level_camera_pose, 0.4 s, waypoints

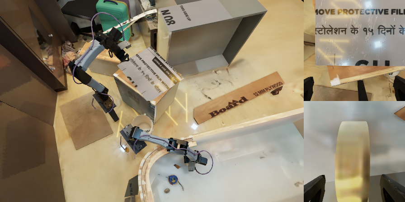R 332 1457 136, 3 100 6, -100 3 -3, 61. L -202 864 786, 34 90 28, 62 1 -78, 90. Camera 1559, 0 90 44, 100 0 0
R583864284503600506400503497061 L449716446534590528562501422090

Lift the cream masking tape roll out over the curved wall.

R583864284503600506400504497055
